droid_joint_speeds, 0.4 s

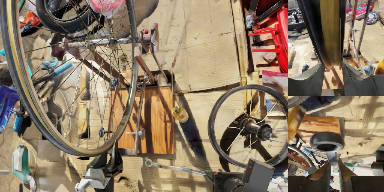R joints -19 71 71 -83 -24 75, 218 -198 183, 23 34 -91, -97 8 -22, 12. L joints -45 51 32 29 -44 9, 297 105 272, 99 -1 13, 0 -100 -4, 29. Camera 304 -209 958, 20 29 -94, 5 -96 -28

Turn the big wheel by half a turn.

[-0.05, 0.27, 0.46, 0.08, -0.13, -0.10, 1.00, 0.00, 0.00, 0.00, 0.00, 0.00, 0.00, 0.72]
